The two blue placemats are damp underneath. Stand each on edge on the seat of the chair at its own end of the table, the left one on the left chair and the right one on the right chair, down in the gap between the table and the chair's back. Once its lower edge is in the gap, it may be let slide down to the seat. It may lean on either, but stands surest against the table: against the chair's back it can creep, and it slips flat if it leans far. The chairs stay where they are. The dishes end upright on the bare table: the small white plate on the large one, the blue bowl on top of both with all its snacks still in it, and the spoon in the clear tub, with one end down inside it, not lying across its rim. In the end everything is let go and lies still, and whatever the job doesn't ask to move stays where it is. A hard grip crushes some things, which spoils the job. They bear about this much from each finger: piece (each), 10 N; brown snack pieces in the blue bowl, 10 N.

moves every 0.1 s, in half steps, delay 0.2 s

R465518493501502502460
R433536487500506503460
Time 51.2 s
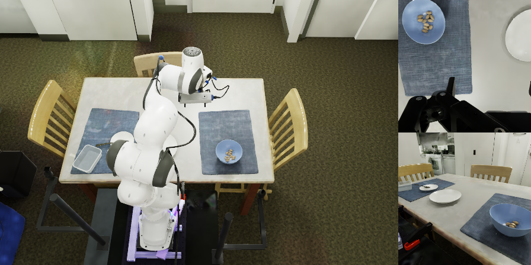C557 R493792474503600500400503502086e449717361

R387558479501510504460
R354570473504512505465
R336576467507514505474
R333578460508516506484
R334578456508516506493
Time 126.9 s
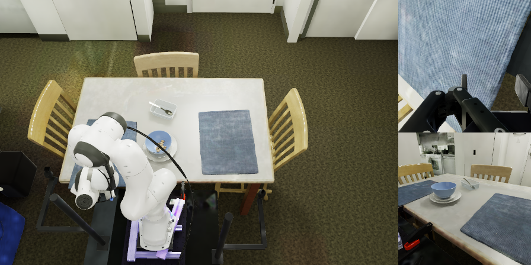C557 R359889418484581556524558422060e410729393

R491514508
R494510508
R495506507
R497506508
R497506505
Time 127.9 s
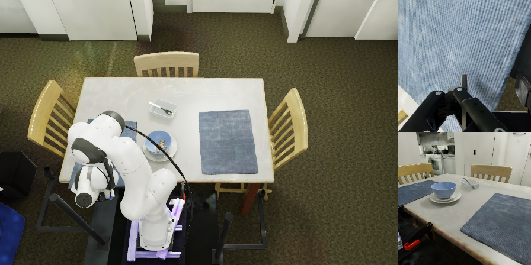C557 R358892419484582556523558422060e407732397

hold
hold
hold
hold
hold
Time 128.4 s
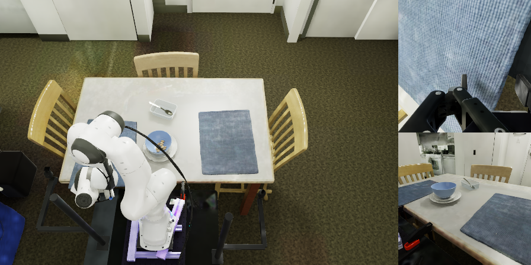C557 R358892419484582555523558422060e407732397

R501498502500500500460
R501498502500500500460
R501496502500500500460
R500496500500500500460
R500464503500500500462
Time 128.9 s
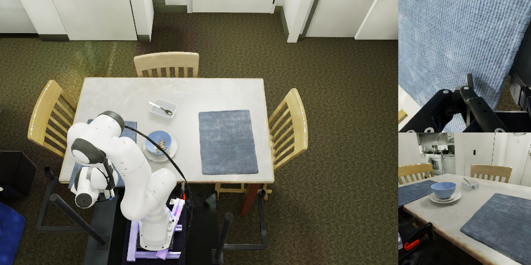C557 R358892419484582556523558422038e408732396

R498430504500500500469
R499382511497500500470
R505344515497498497472
R508316525497498497473
R512302532500498497476
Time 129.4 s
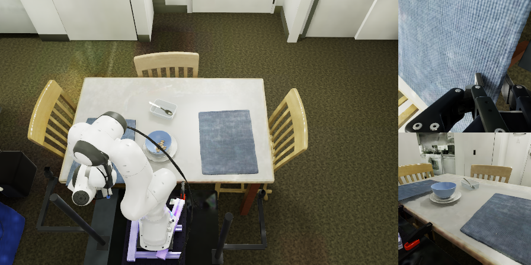C557 R354878422484581556521558421023e418726386

R514302541500496497478
R514308546502496499481
R510316557500494500483
R507326566500494500485
R499334569500494500487
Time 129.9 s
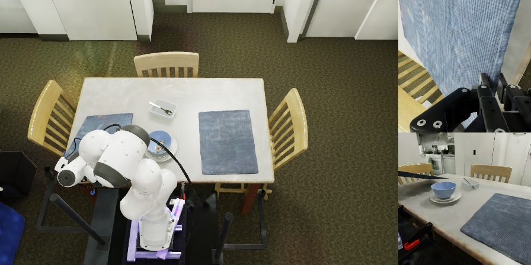C557 R352846431485581556521558421013e438718367

R495344573502494499489
R486348578503494497490
R478352585506494498491
R472354590503500500493
R468358594501506502494
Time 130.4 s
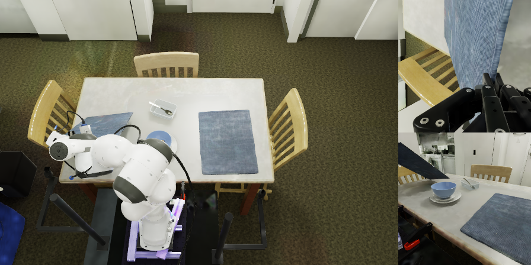C557 R350815447483579559520561424005e452718356

R461360595494520511500
R452364597489532518500
R445374595481544524500
R441384594475552529500
R438394593474560534497
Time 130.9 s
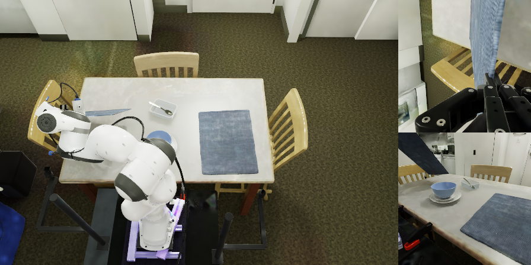C557 R346787463484578561502562421003e452718359

R437400595472564535497
R434408595472564538497
R432416593472564538497
R430432593472564538497
R431444592470564539497
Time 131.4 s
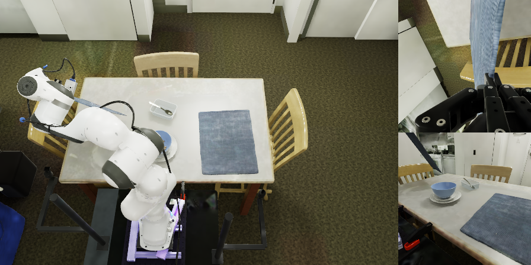C557 R339766478488583555457546422003e441717370

R428462591470564539497
R430474593472564541497
R430492593472564541497
R431504592470564542497
R433516590470564542497
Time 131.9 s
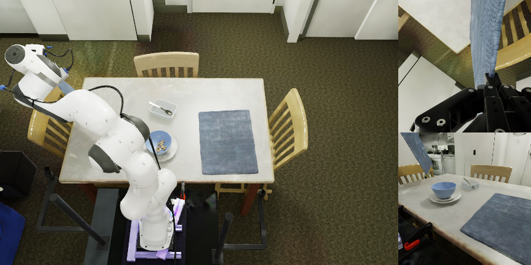C557 R331758493489587548420521444003e428721384

R434522592470564542497
R437522586473560539497
R440522584475556538497
R448518571478546532497
R455514561481538530497
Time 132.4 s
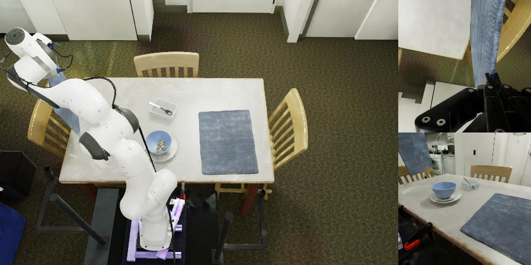C557 R322762508486591539402491484003e415730400

R463510546484528524497
R471506533487520519497
R479502521491510514497
R485500513492504509497
R490500506492500507497
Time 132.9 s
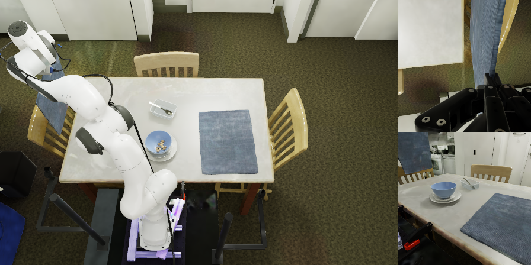C557 R318763515483591537402481501003e410737408

R491502502494498505497
R491504502494498505497
R491506502494498505497
R494504502495498504497
R497504505
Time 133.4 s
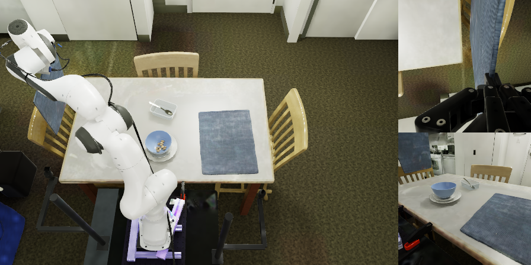C557 R317763515481591536402479502003e409738409

hold
hold
hold
R499498496
hold
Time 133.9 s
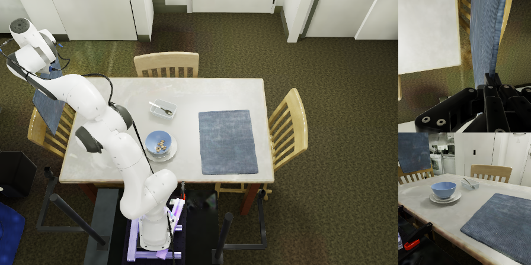C557 R316764516480591535403478502003e408740410

hold
hold
hold
hold
hold
